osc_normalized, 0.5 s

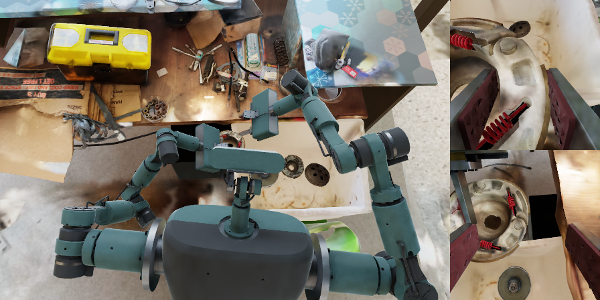R 451 1 120, -3 62 -78, 100 6 1, 57. L 360 35 49, 9 -72 -69, -99 -13 1, 29. Camera -9 30 1100, 35 2 -94, 9 -100 1

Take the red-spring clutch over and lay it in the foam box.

[-0.041, 0.164, -0.237, 0.000, 0.000, 0.000, -0.32, 0.000, 0.000, 0.000, 0.000, 0.000, 0.000, 1.00]
